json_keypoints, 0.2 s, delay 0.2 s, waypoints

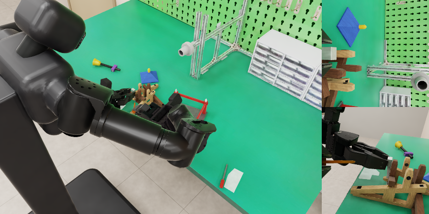R 336 -42 123, -3 91 -42, 17 -40 -90, 12. L 419 105 75, 98 1 -18, 1 -100 1, 29. Camera -202 -740 1057, 49 49 -72, 72 -70 1
{"right": {"points": [338.5, -150.9, 173.0, 332.7, -35.4, 137.5, 338.3, -48.2, 109.0]}, "left": {"points": [301.3, 104.5, 96.5, 419.5, 80.6, 75.3, 419.1, 129.9, 74.8]}}

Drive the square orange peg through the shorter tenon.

{"right": {"points": [375.3, -116.7, 192.8, 399.1, -7.4, 148.1, 402.2, -17.0, 130.8]}, "left": {"points": [271.2, 106.1, 127.4, 389.5, 79.7, 106.4, 389.1, 133.9, 105.9]}}
